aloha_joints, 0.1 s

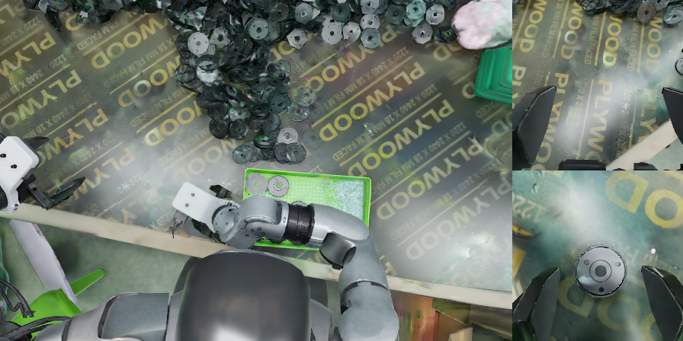R joints -59 -5 65 -4 75 65 -41, 159 105 26, 21 44 -87, 91 -41 1, 58. L joints 37 73 61 -8 -42 33 -71, 197 319 199, 55 -45 -70, -64 -77 0, 81. Camera 147 18 878, 10 0 -99, 11 -99 2
[0.637, 1.270, 1.073, -0.146, -0.729, 0.582, -1.238, 0.99, -1.023, -0.084, 1.139, -0.069, 1.316, 1.135, -0.721, 0.71]

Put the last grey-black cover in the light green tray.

[0.637, 1.270, 1.073, -0.146, -0.729, 0.582, -1.238, 1.00, -1.016, -0.091, 1.155, -0.062, 1.285, 1.114, -0.695, 0.72]
